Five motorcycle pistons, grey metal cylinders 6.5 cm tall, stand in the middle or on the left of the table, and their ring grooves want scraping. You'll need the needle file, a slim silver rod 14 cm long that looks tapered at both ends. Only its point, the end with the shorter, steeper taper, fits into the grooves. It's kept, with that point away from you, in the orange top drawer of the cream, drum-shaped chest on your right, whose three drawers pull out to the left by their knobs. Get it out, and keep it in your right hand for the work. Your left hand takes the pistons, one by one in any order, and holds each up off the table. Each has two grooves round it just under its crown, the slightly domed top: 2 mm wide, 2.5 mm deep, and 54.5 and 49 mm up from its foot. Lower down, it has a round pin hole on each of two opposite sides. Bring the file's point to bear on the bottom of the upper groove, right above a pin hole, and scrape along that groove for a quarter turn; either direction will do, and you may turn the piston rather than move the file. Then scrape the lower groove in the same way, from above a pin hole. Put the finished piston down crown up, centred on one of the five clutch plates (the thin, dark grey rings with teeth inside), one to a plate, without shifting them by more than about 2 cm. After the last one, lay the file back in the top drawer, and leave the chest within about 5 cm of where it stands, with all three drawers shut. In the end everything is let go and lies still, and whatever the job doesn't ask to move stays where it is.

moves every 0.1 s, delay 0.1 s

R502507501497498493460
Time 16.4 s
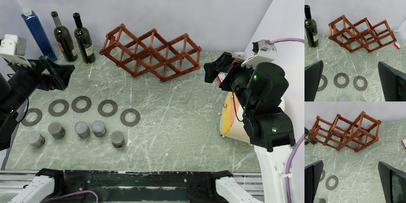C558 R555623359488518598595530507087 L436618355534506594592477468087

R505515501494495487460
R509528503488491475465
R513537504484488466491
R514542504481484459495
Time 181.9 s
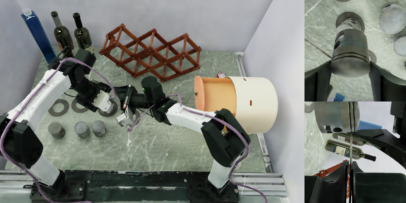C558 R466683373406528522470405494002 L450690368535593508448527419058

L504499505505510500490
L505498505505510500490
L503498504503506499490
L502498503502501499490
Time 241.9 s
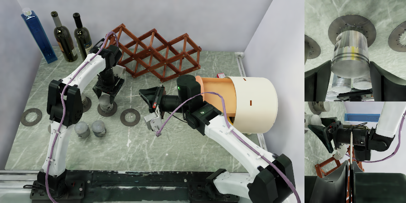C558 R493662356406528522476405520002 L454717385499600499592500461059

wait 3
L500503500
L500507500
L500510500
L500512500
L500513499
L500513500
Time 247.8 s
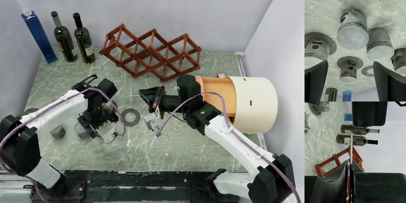C558 R493662356406528522476405520002 L448708351501600501425502434071

L501506498498502501500
L500506499
L500505498
L500504499
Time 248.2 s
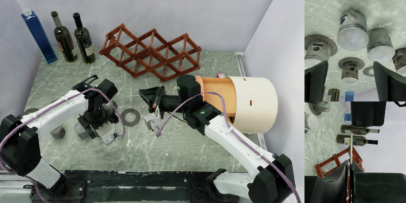C558 R493662356406528522476405520002 L448708351500600501423501436071

L500502499
hold
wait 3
L500509499
L499518498500501500500
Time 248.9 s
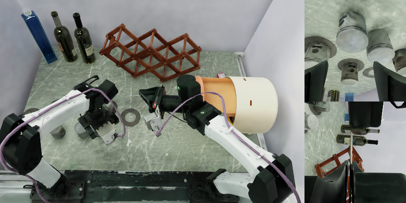C558 R493662356406528522476405520002 L448709351500600500423500436071

L499526498
L500527501
L503524505
L504522506
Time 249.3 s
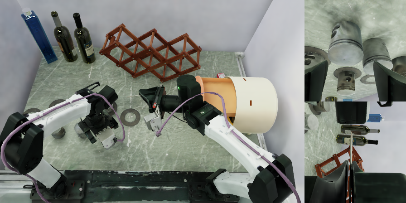C558 R493662356406528522476405520002 L447717349498600498423497436071

L503514506
L502509504
L502501505
L502499504
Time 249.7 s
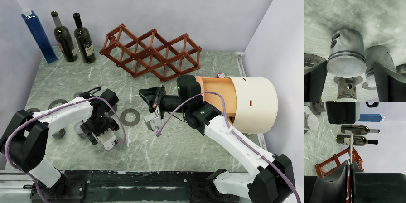C558 R493662356406528522476405520002 L448722350499600499423498436071

L501499503
L500499502
hold
hold
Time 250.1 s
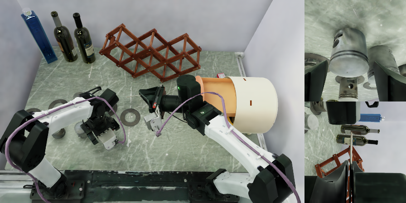C558 R493662356406528522476405520002 L448722350500600500423499437071

hold
L500499501500500500460
L500499501500499500460
L500499501500499500460
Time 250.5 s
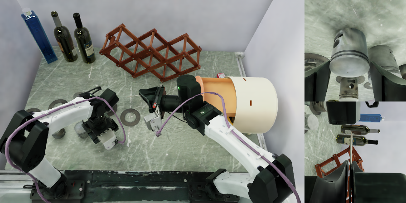C558 R493662356406528522476405520002 L448722350500600500422500437059

L500499500500499500460
L500499500500500500460
L500499500500500500460
L500486501
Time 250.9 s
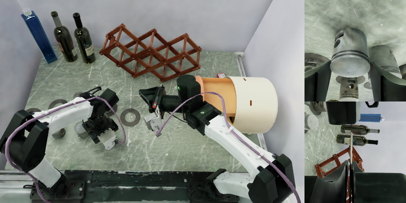C558 R493662356406528522476405520002 L448722350500600500422500437058

L500473500
L500452500
L501435501
R490507506503500499499 L498434501501496497490
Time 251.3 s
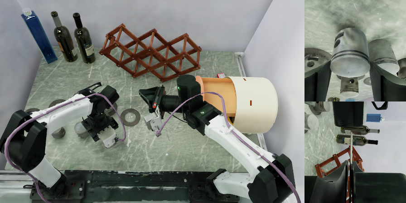C558 R493662356406528522476405520002 L449716351499600499422498437058

R480515512505499499499 L495440498500493496490
R462528523510498498499 L490459498499486492490
R450536532515497498499 L488474500497479489490
R444535536519497498499 L487482508498469482490
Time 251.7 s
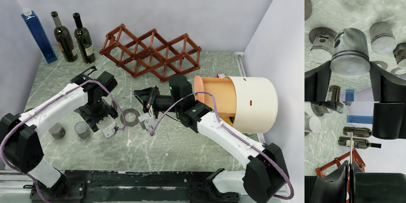C558 R486670360407531520473405518002 L449701354503600499426502433058

R444528538522497499499 L490483515499462477490
R454506533523498503499 L495482520502460474490
R461484530523498506499 L500481522503462474490
R475469522519499508499 L510477522505470477490
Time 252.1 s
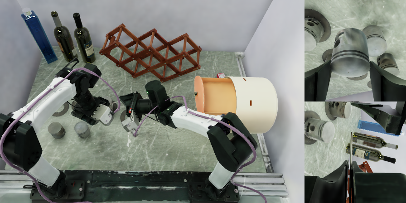C558 R471691368409537518464407509002 L442701357518598497455506411058

R484464515515499507499 L516473522506478481490
R490468509511500506499 L523469521506487486490
R493473506509500505499 L526468522506492489490
R493476505507500504499 L524475519505496492490
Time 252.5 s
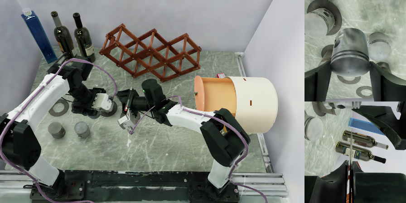C558 R468689371408533520466406500002 L443696362530595505477512403058

R494477505507500504499 L522484512502498494490
R494479504505500504499 L516491505500499495490
R496485503504500503499 L512491502501499495490
R498492501 L509490502502499495490
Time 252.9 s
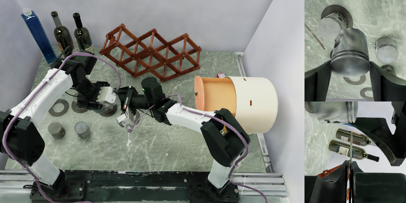C558 R467684373407529522469405496002 L447694366532595507479514403058

R500497500 L509490502502499495490
L509490503503499495490
L509490503503500495490
L508490503503500496490
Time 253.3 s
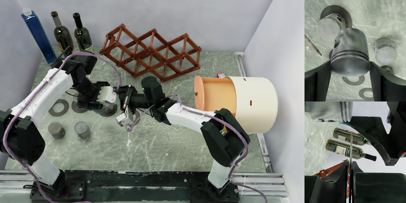C558 R466683373407528522470405495002 L448694366532594506480513403058

L507491503503500496490
L504492503503500497490
L502495502
L501496502
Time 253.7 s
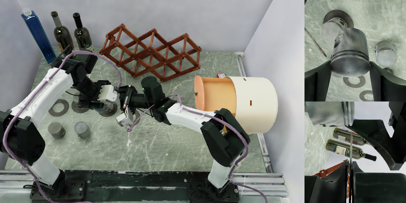C558 R466683373407528522470405495002 L450692366535593507481514403058

L500496502
L499496501
L499497501
hold
